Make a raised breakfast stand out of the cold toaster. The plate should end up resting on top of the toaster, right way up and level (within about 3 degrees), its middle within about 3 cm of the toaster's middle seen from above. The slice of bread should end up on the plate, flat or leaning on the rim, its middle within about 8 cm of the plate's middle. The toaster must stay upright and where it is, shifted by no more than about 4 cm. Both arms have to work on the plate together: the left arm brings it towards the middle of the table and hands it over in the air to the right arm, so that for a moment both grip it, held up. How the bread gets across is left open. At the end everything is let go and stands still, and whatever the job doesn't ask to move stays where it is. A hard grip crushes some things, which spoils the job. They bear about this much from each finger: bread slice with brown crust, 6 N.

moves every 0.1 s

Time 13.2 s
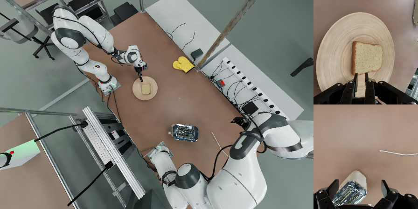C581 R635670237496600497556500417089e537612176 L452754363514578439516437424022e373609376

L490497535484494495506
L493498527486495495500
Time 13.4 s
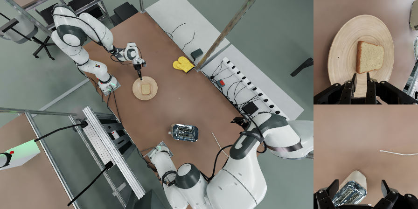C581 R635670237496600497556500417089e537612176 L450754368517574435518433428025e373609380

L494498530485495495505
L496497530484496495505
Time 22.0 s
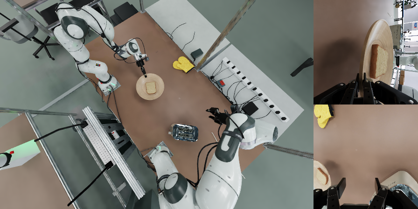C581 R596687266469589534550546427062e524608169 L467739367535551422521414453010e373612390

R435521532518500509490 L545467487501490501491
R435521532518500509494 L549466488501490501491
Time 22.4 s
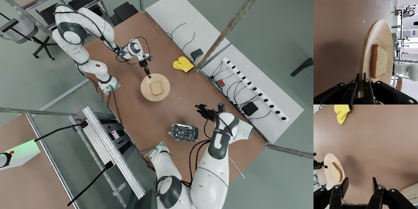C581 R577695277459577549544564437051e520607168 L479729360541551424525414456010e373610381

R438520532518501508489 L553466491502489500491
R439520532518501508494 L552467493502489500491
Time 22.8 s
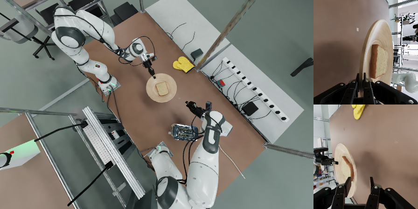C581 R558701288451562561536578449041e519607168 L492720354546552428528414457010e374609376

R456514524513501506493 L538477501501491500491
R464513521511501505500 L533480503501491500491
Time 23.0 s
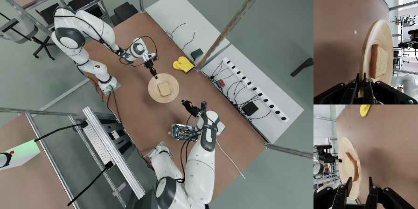C581 R551703292449556565533583455037e519607169 L496717353547552429529415457010e374609375

R479510514507501503500 L525486507500493500491
R491507509504501501500 L519491509500494500491
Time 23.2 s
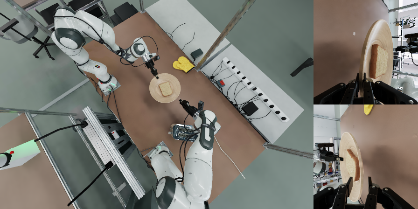C581 R547705293447553567531585457036e519607170 L498716352548552430530415457010e374609375

R499504506 L515494511500495499491
R502501505 L513496512501495499491
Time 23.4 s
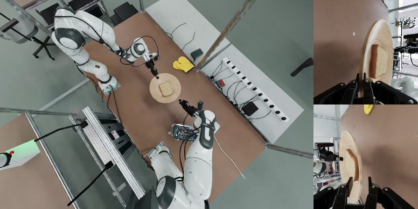C581 R547705293447552567531585458036e519607170 L498716352548552430530415458010e374609375

R502501505 L513496511501495499491
R501501504 L513496511501495499491
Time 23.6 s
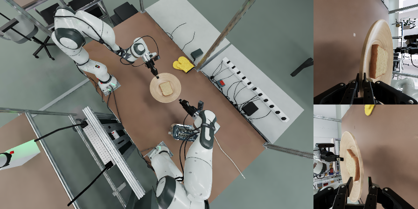C581 R548705294448552568531585458036e519607170 L499716353549553431531415457010e374609375

R500502503 L511496509500496499491
R499502502 L508496505
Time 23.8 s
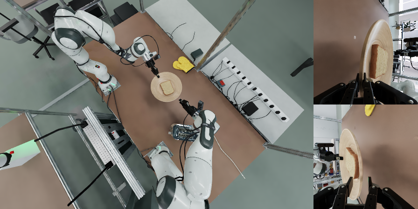C581 R548705294448552568531585458036e519607170 L500715354551553432531415457010e374609375

L505498502
L503500500
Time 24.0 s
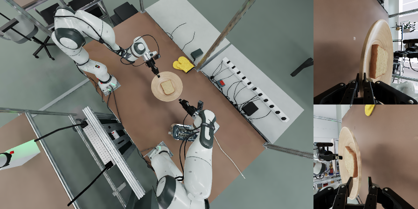C581 R547706294448552568531585458036e519607170 L501714355552553433532415458010e374609375

hold
hold
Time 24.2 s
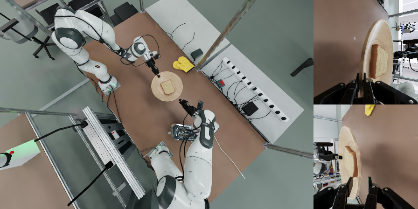C581 R547706294448552568531585458036e519607170 L501714355552553433532415458010e375609376

hold
hold
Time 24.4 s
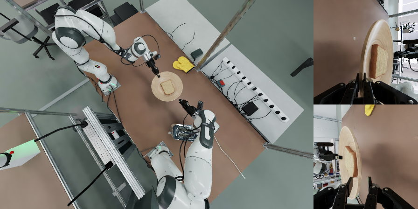C581 R547706294448552568531585458036e519607170 L501715355552552432532415459010e375609376

hold
hold
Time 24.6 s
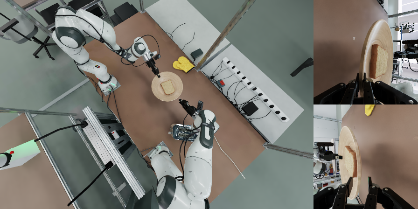C581 R547706294448552568531585458036e519607170 L502715355552552432532414459010e375609377

hold
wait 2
R495502509499500499500
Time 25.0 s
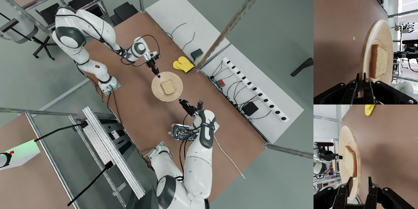C581 R547706295448552568531585458036e519607171 L502714354552552432532414459010e375609377

R490505518497500498500
R485509524497500498500
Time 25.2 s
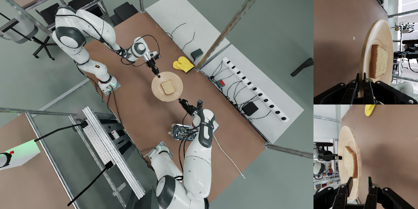C581 R546706296449553568533585458036e519607171 L502714354552552432532414459010e375609377

R484513525
R486514522
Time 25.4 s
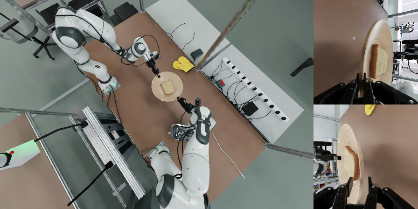C581 R543707300450554567534584458036e520608173 L502714354552552432531414459010e375609377

R493512515
R496510512
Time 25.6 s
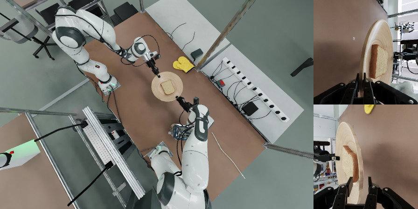C581 R541710302449555567534584457036e520608175 L502714354552552432531414459010e375609377

R498508511
R497506510
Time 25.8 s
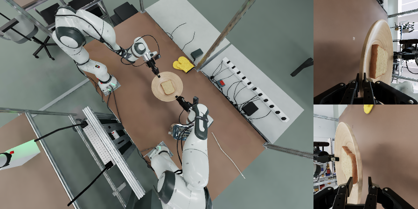C581 R541711303449555567533584456036e521608176 L502714354552552432531414459010e375609377

R496506510
R495506509
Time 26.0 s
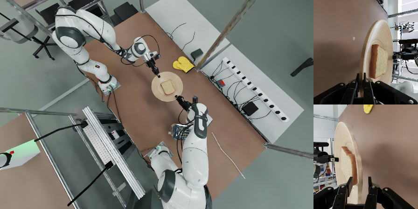C581 R540711305449555567533584456036e522609177 L502714354552552432531414459010e375609377

R496506509
R496507509
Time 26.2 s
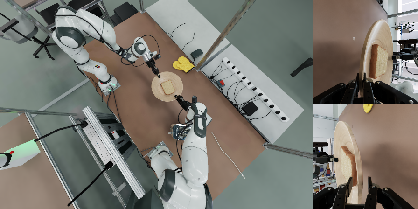C581 R539712305449555567533584456036e522609178 L502714354552552432531414459010e375609377

R498505507
R499504505
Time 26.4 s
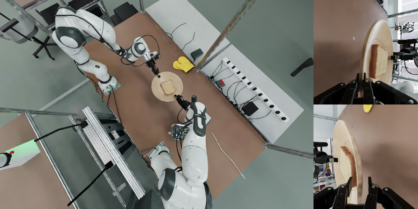C581 R539713306449555567533584456036e522609179 L502714354552552432531414459010e375609377

R501502504
R501501503
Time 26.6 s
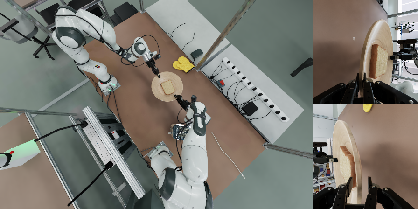C581 R539713307449555567533584456036e522609179 L502714354552552432531414459010e375609377

R501500502
R501501502
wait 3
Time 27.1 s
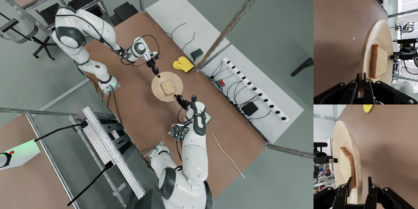C581 R539713307449555567533584456036e523609180 L502714354552552432531414459010e375609377

hold
hold
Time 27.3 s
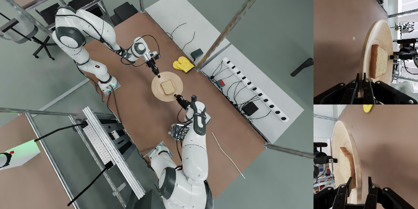C581 R539713307449555567533584456036e523609180 L502714355552552432531415459010e375609377

hold
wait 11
R500499499500500500465
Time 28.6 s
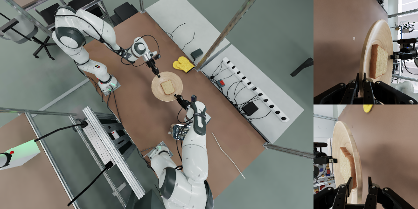C581 R539713307449555567533584456035e523609180 L502715355552552432531415458010e375609376

R500499499500500500465
R500499499500500500466
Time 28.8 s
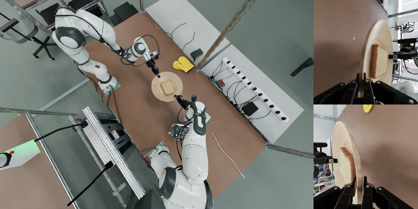C581 R539713307449555567533584456014e523609180 L502715355552552432531415458010e375609376

R500499499500500500483
R500498499500500500491
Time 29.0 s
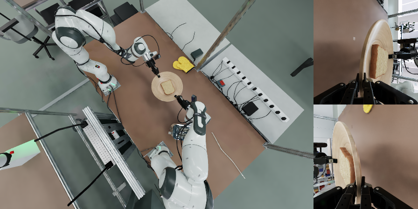C581 R539713307450555567533584456010e523609180 L502715355552552432531415458010e375609376

R499498499500500500491
R499498499500500500491
R499498499
R499498499
R500498499
R499498499
R499498499
R499498499
R499498499
R500498499
R500498499
R500498499
R500498499
R499498499
R500498499
R500498499
R500498499
R500498499
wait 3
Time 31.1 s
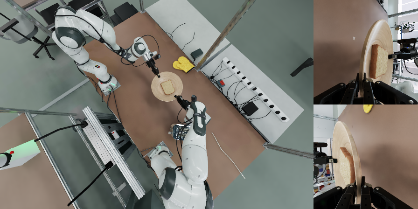C581 R539713307450555567533584456010e522609180 L502714354552552432531415458010e375609376

hold
hold
L499500501500500501526
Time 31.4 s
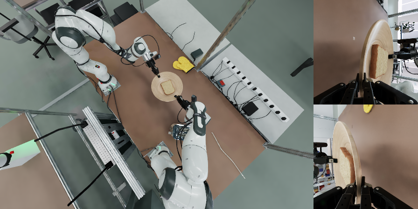C581 R539713307450555567533584456010e522609180 L502714354552552432531415458010e375609376

L499500501500500501526
L499500501500500501526
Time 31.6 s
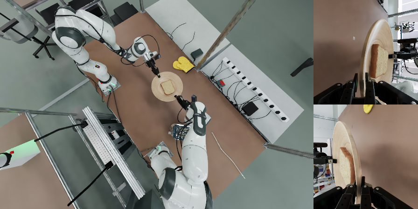C581 R539713307450555567533584456010e522609179 L501714354552552432532415459026e375609376

L499500502500500500516
L496496506
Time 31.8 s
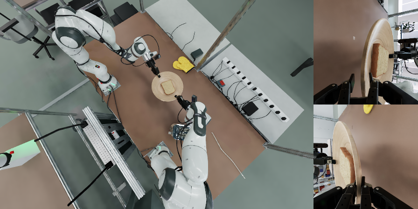C581 R539713307450555567533584456010e522609179 L501714354551552432532414459035e375609376

R498502500 L493493510
R502502490 L487487519
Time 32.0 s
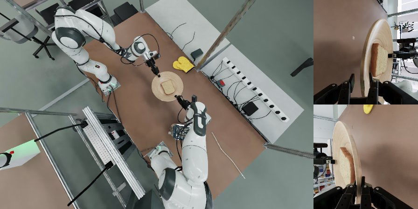C581 R539713307450555567533584456010e522609179 L501713355551551431531414460035e374609375

R506502480 L481483526
R513501463 L476481531
